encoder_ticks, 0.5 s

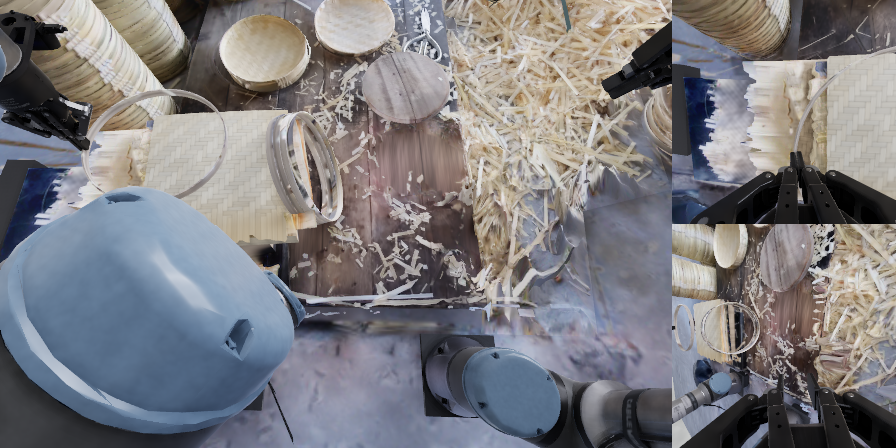R joints -112 -102 -77 -111 122 -35, 462 -429 418, -8 60 -80, 10 -79 -60, 31. L joints -45 -82 -105 -82 95 38, 385 483 353, -5 7 -100, 13 -99 -8, 4. Camera 68 6 821, 34 3 -94, 3 -100 -2
773,886,1169,783,3432,1647,31,1541,1114,854,1115,3126,2479,4

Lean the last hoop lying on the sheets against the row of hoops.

773,886,1169,783,3432,1647,32,1466,1150,865,1090,3168,2406,0
